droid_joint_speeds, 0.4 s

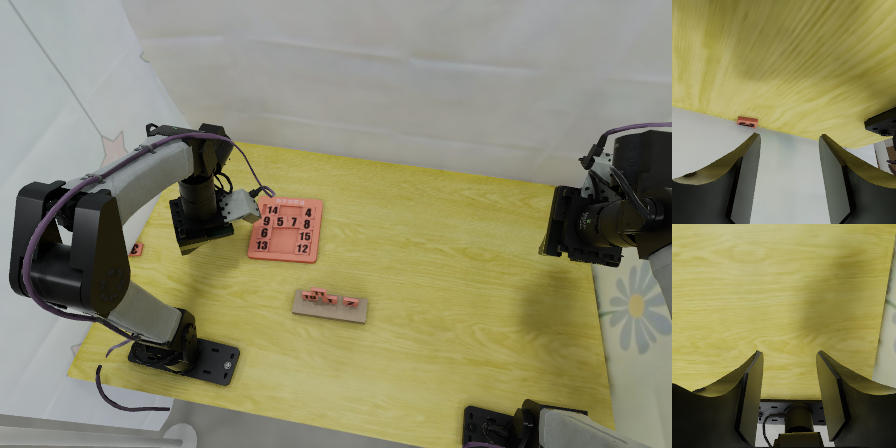R joints 5 73 77 -66 1 4, 264 -285 212, 46 3 -89, 2 -100 -2, 45. L joints 1 87 58 -68 -9 57, 199 370 80, -13 16 -98, -83 -56 2, 48. Camera -86 -3 781, 48 11 -87, 23 -97 0

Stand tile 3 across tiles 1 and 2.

[0.00, 0.00, 0.00, 0.00, 0.00, 0.00, 0.47, 0.43, -0.26, -0.36, 0.34, -0.13, 1.02, 0.45]
